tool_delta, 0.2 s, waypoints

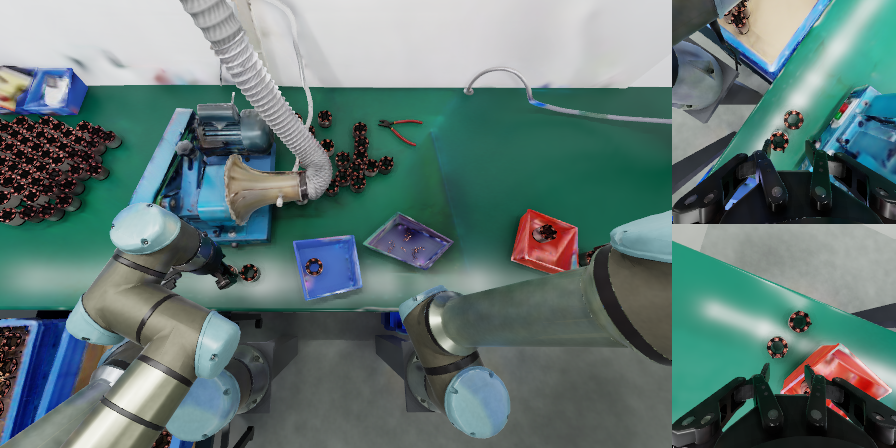R 718 682 169, -1 100 0, -94 -1 -35, 58. L -272 669 113, 0 100 0, -58 0 81, 58. Camera 788, 0 95 32, 100 0 0

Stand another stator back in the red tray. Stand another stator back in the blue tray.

R508494493500500500499 L508505493500500500501
